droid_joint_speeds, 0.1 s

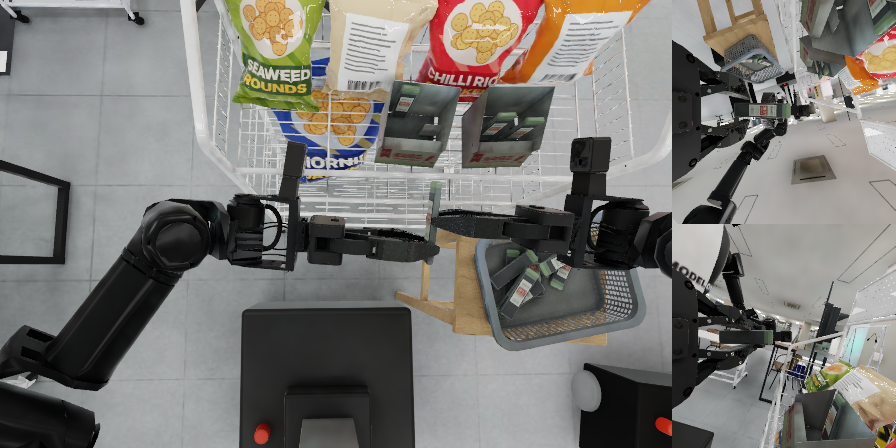R joints -23 -63 43 -89 -96 47 58, 358 -150 186, 10 100 -2, 27 -4 -96, 29. L joints -26 24 -41 -87 91 56 -27, 324 -138 174, -9 -100 0, -27 2 96, 42. Camera 300 6 697, 11 -3 -99, -2 -100 3

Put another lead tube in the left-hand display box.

[0.00, 0.00, 0.00, 0.00, 0.00, 0.00, 0.00, 0.82, 0.00, 0.00, 0.00, -0.01, 0.00, 0.00, 0.02, 0.79]
